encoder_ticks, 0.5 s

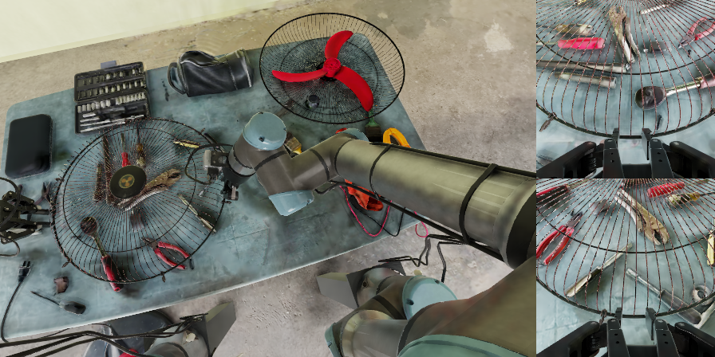R joints 105 -79 128 -148 -69 120, 401 69 73, 6 39 -92, 97 -22 -3, 35. L joints 120 -67 104 -115 -112 -63, 436 574 66, 2 -42 -91, -99 -10 3, 33. Camera 148 4 757, 33 -8 -94, -25 -97 0
3243,1146,3504,359,1268,3417,35,3415,1290,3230,740,774,1329,33

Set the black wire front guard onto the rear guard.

3097,1040,3459,563,1287,3260,0,3302,1195,3246,760,750,1209,0
